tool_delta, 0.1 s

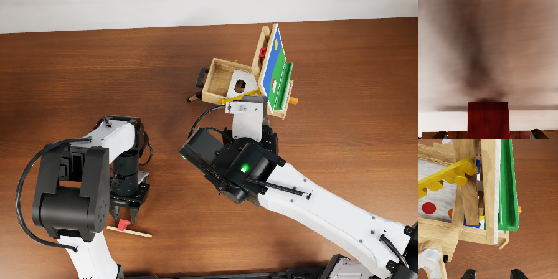R 108 649 292, 38 47 79, 91 -32 -25, 19. L -205 867 136, -12 76 -63, 98 0 -18, 41. Camera 896, 0 93 37, 100 0 0

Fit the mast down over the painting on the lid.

R500500500500500500499 L500500500500500500459
